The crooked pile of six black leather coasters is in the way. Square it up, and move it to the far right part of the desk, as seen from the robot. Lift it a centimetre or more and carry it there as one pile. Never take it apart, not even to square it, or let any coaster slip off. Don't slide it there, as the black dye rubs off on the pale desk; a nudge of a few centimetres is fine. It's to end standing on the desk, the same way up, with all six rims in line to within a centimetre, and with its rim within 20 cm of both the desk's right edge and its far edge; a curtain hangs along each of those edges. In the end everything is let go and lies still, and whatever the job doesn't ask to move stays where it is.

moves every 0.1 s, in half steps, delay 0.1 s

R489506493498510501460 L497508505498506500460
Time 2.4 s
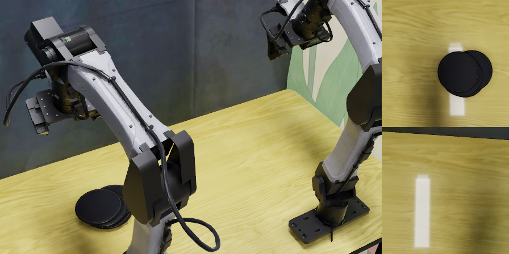C539 R557648500475588542587501549094 L437648433476588541588501548094

R481512487495520503460 L493514511498510500460
R452524469490528508460 L485534519495518497460
R432530458489534510460 L479550526491524494460
R404538438488538514460 L471570532488530489460
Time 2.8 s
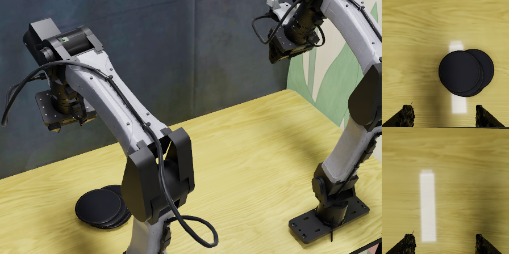C539 R551652496476590537589505545034 L436650434478590539589502545035

R388544428488542515475 L468580535487534486475
R379550424485544517493 L469586533486536484492
R376554427483546518500 L471588532486536484500
R373564432479546517500 L476590531486536482500
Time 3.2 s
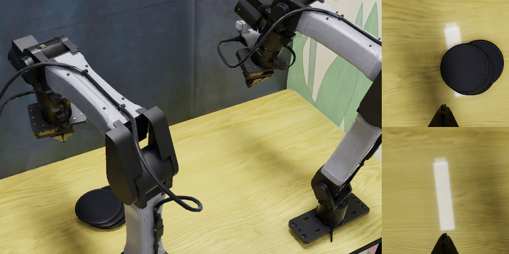C539 R531661481476593529592513537000 L430663439490594531594499533000

R368576433478544515500 L478592528486536482500
R367582431476542514500 L481594524486536482500
R367584429478540515500 L482596520487536480500
R369588429478538515500 L486596515485536480500
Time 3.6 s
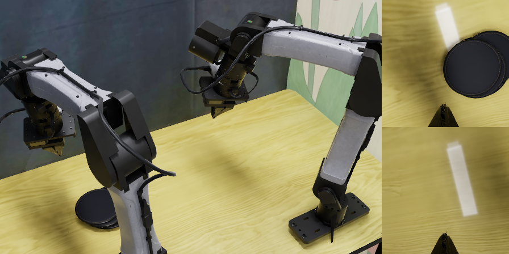C539 R510674467476595520596520522000 L426678443502598522598494519000

R368592425476536514500 L486596513485534478500
R371600424473534516500 L489594512485534478500
R374604420471532515500 L486588513487532480500
R389604426472528513500 L486578513488530481500
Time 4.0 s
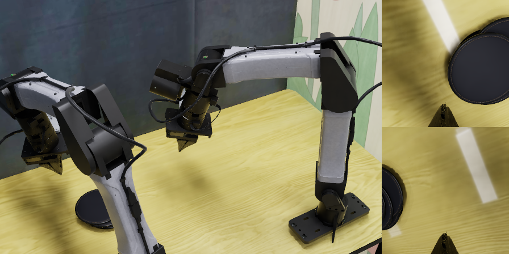C539 R491690455475596513597524506000 L423696446514599510599485504000

R402602432475524510500 L487570511488528482500
R423590445478520507500 L492558506489524485500
R440580454482516506500 L498550501489520485500
R459558465487512503500 L501534496491516487500
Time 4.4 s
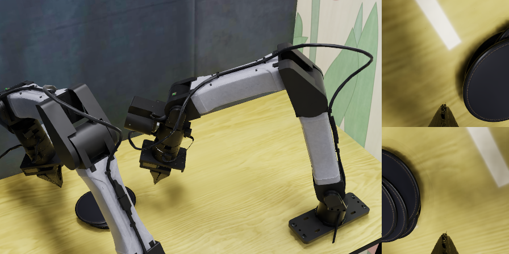C539 R477707446474596506596526493000 L420708449522598502597478495000

R476544471490506499500 L503524497492512490500
R489528479492504498500 L506512491494508492500
R496520483495502497500 L509504490493506494500
R500514485 L509502490493506494500
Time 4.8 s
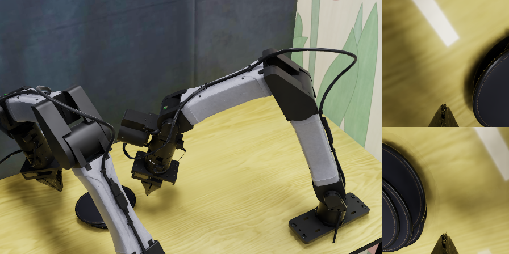C539 R473712443473596504595528489000 L419712449524597500597476491000

R502514486 L509502490493506494500
R502514486 L507502489495506495500
R502514486 L507502489495506495500
R503512488 L509502490494504492500
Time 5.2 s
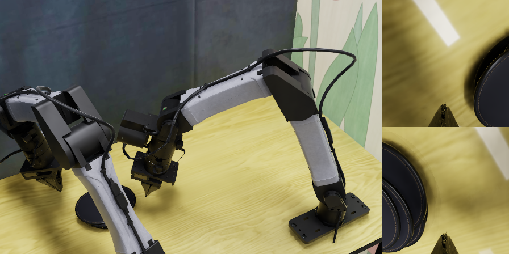C539 R473713443473596503595527488000 L419712449524597500597476490000

R502504492 L509500490493502494500
L511500490495502495500
L511498488495500495500
L508498492
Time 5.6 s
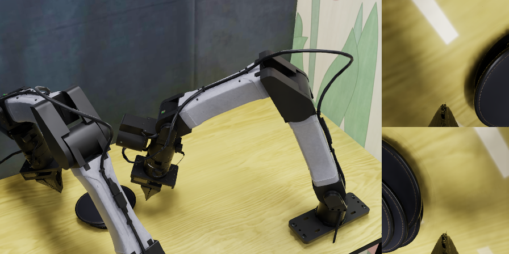C539 R473714441474596502596526488000 L419713449525597498596474489000

L505498495
L502500499
R498496501 L502500500
hold
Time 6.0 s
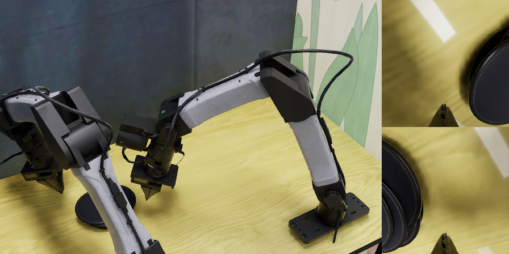C539 R473714441474596502596526488000 L420712448527596496596473489000

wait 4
R502506500 L500506500
R502512500 L500510500
R502518500 L502516500
R502518500 L502516500
R504524499 L502520500
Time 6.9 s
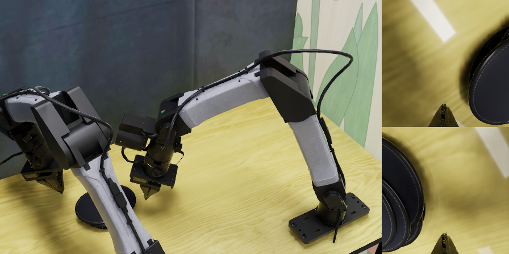C539 R473714441474596502596526488000 L420712448527596496596473489000

R504528499 L501526502
R504528499 L499528504
R506532500 L499532504
R506534500 L497532505
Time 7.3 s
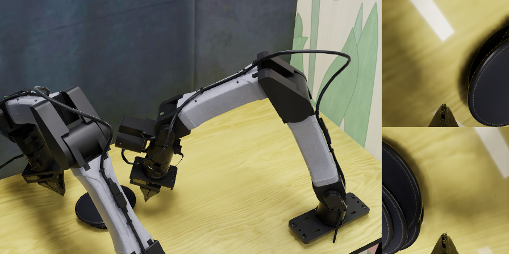C539 R473716441474596502596526488000 L421714448528596495595472490000

R506534500 L499532506
R506534500 L497532505
R504534499 L497532505
R504532499 L497532505
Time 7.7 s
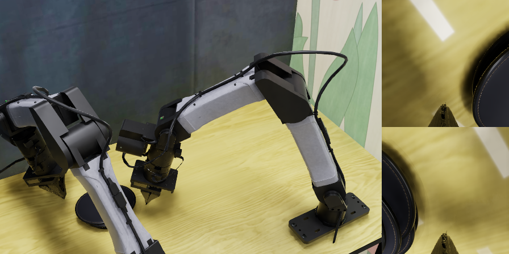C539 R473718441474597502596526488000 L421717447528596495595472490000

R504534499 L497532505
R504534499 L497532503
R504534499 L497532503
R504534499 L497532505
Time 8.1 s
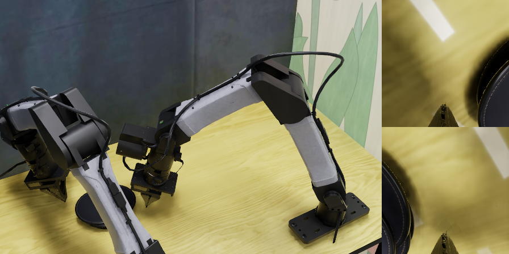C539 R473721442474597502596526488000 L421719447528596495595472490000

R506532500 L499534506
R506532500 L499534506
R506532500 L499532504
R504534499 L497532503
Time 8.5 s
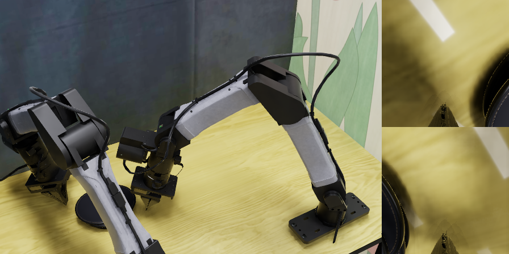C539 R473724442474597502596526488000 L421722447528596495595472490000

R506534500 L497532503
R506534500 L497532503
R506534500 L499532504
R506534500 L499532504
